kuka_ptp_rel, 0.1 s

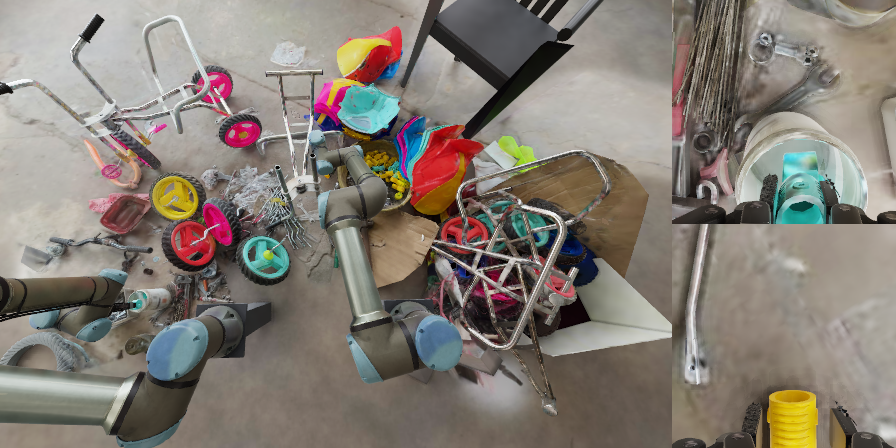R joints 102 11 28 -123 -97 39, 747 -36 30, -9 -12 -99, 42 89 -15, 42. L joints 159 -30 113 -173 -90 63, 59 831 190, 0 0 -100, -12 99 0, 26. Camera 147 -62 1290, 23 -1 -97, -2 -100 1

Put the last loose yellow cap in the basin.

R: PTP_REL {A1 0.00, A2 0.18, A3 -0.22, A4 0.07, A5 0.00, A6 0.00}
R: GRIP(42.0)
L: PTP_REL {A1 0.01, A2 0.34, A3 -0.14, A4 -0.19, A5 0.00, A6 0.01}
L: GRIP(0.0)
